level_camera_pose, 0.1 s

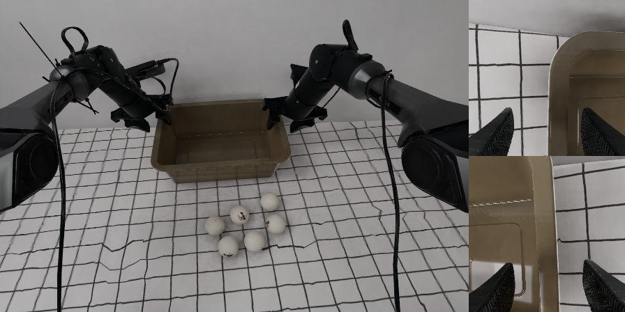R 99 456 530, -28 91 32, 96 27 6, 51. L -204 459 553, 22 91 35, 96 -26 7, 51. Camera 546, -2 73 69, 100 3 0
R525614383472591532596527506051 L449615388522591535596474507051

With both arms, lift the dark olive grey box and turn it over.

R524617384472590533596527507051 L451617390523590536596473506051
